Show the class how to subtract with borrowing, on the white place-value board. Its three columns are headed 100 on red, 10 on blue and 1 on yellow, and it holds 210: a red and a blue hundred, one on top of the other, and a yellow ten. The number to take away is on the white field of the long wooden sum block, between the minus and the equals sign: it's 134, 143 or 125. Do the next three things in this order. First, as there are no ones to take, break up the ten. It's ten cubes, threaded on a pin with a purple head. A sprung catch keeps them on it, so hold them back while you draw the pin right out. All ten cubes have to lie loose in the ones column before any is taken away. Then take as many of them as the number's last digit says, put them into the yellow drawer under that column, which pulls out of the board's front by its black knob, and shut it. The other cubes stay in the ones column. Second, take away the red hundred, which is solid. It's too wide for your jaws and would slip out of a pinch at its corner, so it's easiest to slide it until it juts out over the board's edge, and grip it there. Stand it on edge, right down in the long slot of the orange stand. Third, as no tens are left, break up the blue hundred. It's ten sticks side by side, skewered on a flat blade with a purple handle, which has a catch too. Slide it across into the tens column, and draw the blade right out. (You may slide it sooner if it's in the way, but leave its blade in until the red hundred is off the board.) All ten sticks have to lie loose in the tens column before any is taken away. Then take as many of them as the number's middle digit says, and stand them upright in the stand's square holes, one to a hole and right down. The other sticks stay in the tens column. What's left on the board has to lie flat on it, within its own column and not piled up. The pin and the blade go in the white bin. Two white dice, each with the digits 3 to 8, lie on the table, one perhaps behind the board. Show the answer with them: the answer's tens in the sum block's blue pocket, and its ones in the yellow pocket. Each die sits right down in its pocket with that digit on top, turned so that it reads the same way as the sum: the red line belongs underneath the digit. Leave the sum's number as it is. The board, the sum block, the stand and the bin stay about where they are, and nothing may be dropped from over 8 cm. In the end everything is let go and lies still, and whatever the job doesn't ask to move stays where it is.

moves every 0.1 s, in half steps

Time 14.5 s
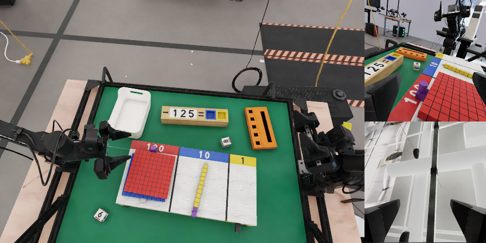C564 R576623307431438536482466408080 L462664306599503515515475404080

R500500500500500500460 L500500500500500500460
R500498500500500500460 L500500500500500500460
R500500500500500500460 L500500500500500500461
R500500500500500500460 L500500500500500500480
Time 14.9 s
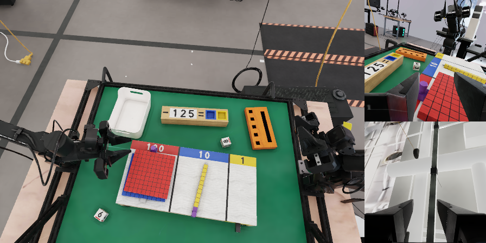C564 R576623307431437536482466408029 L462664306599503515515475404034

R500502500500500500463 L500502500500500500492
R500500500500500500479
hold
hold
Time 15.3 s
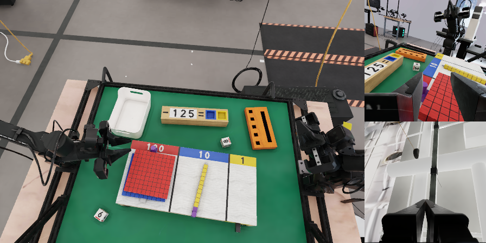C564 R576623307431438536482466408000 L462664306599503515515475404030

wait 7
L501498497
L506496494502502504500
L511488487503506505500
L518482479505508509500
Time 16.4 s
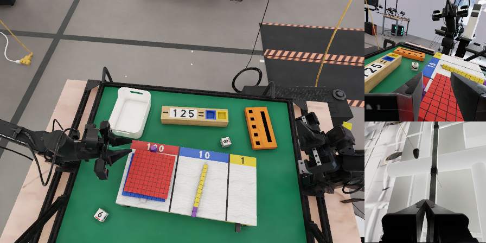C564 R576623307431438536482466408000 L464663304599505513513476404030

L528480472508510511500
L537478462509514513500
L546482458510514515500
L552484450508516516500
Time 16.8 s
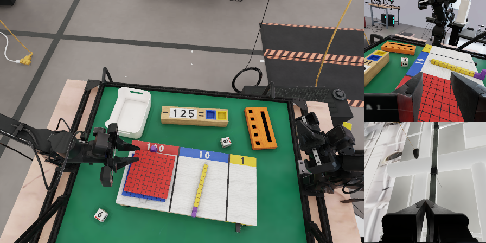C564 R576623307431438536482466408000 L472660296599516504507483402030

L560490443509518518500
L566496438511518517500
L572506430511520517500
L573516429511520517500
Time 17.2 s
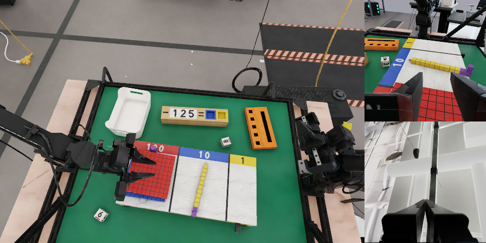C564 R576623307431438536482466408000 L485660284596528493495490401030

L574522427511518517500
L572534426511518517500
L566542429508518516500
L559550432508516516500
